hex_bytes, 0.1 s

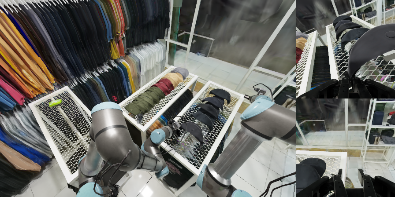R 845 781 724, 47 62 63, 79 2 -61, 41. L 205 851 513, 54 62 57, 50 31 -81, 9. Camera 955, -1 72 69, 100 2 0

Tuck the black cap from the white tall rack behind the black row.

8008008008008008008A97E880B833800800800FF9
